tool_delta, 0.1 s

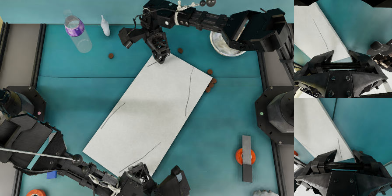R 32 770 408, 11 96 -27, -37 29 88, 61. L -22 771 -43, -10 96 26, 37 28 -89, 61. Camera 792, -1 96 29, 100 1 0

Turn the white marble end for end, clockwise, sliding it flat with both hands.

R483496504502498503500 L486494506503498503500
